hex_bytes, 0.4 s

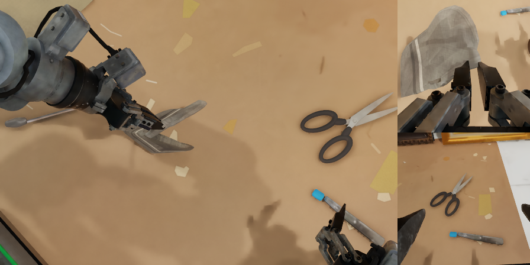R 246 720 85, 36 57 74, 89 3 -46, 101. L -62 775 243, 62 78 -6, 48 -44 -76, 9. Camera 960, 0 96 28, 100 0 0

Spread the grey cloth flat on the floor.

8008008008008008000008178F4A728568DF83CFFF
